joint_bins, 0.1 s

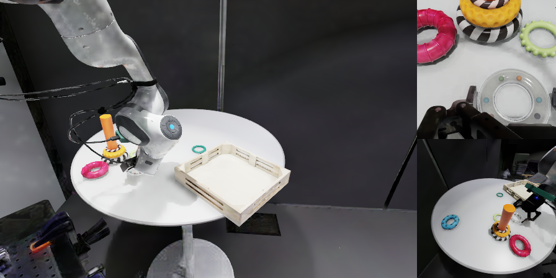R joints 3 34 8 -126 76 138 32, 487 219 21, -2 71 -71, 100 0 -2, 88. Camera 179 -482 529, 62 62 -48, 72 -70 1

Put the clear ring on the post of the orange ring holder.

128 128 128 128 128 128 128 253
